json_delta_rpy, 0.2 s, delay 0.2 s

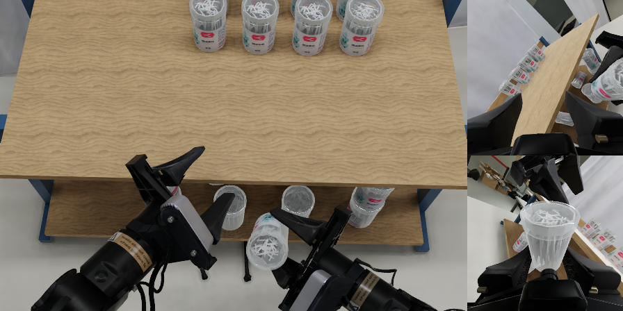R 269 -44 239, 66 75 -8, 61 -46 64, 47. L 310 36 331, 75 -62 -21, -57 -46 -68, 65. Camera 5 20 989, 45 -2 -89, -5 -100 0

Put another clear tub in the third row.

{"right": {"position": {"x": -4.7, "y": 2.3, "z": 8.1}, "rotation": {"roll": -4.2, "pitch": -4.3, "yaw": 5.0}, "grip": 0.03}, "left": {"position": {"x": -23.8, "y": 1.1, "z": -5.2}, "rotation": {"roll": 1.6, "pitch": -4.9, "yaw": -6.5}, "grip": 0.67}}
